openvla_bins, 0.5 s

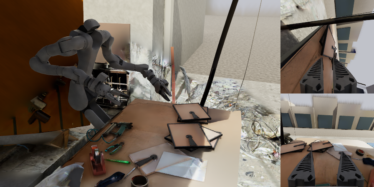R -99 41 1635, 87 45 -20, -35 28 -89, 119. L 230 33 2154, 48 62 -63, 18 -77 -61, 40. Camera 842, 0 -94 -34

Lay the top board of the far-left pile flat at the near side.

128 128 128 128 128 128 252 129 136 108 130 105 120 88
